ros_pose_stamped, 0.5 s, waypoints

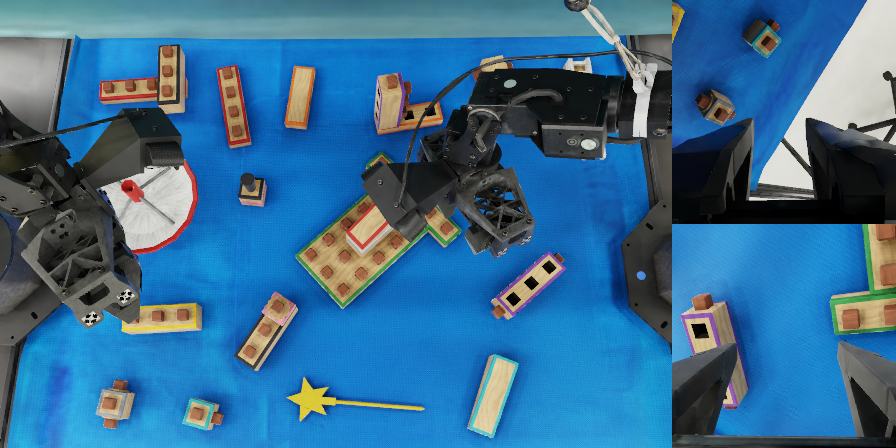R 33 -137 122, -27 -4 -96, 84 48 -25, 55. L -75 201 246, -40 -28 -87, -70 -52 49, 27. Camera -174 -5 791, 30 2 -95, 2 -100 -2
right_pose: {position: {x: 0.0327, y: -0.1375, z: 0.1219}, orientation: {x: -0.502, y: -0.854, z: 0.086, w: 0.106}}
right_gripper: {position: 0.0550}
left_pose: {position: {x: -0.0755, y: 0.2009, z: 0.2458}, orientation: {x: 0.862, y: -0.439, z: -0.118, w: 0.223}}
left_gripper: {position: 0.0270}

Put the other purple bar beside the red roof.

right_pose: {position: {x: -0.0265, y: -0.2087, z: 0.0951}, orientation: {x: -0.411, y: -0.882, z: 0.118, w: -0.200}}
right_gripper: {position: 0.0553}
left_pose: {position: {x: -0.0755, y: 0.2007, z: 0.2459}, orientation: {x: 0.862, y: -0.439, z: -0.118, w: 0.223}}
left_gripper: {position: 0.0275}
